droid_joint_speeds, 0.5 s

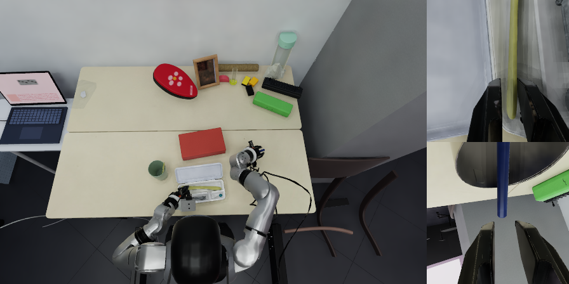R joints -97 -43 119 13 -12 54 62, 390 -242 106, 44 -66 -61, 90 39 22, 19. L joints -5 45 -37 -41 42 33 -37, 240 69 27, 65 -44 -62, -70 -3 -71, 14. Camera 73 -30 1009, 36 -1 -93, 1 -100 1

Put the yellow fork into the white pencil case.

[-0.20, -0.15, -0.18, -0.47, 0.11, 0.24, 0.17, 0.76, -0.13, 0.26, 0.24, -0.27, -0.01, -0.01, -0.42, 0.83]
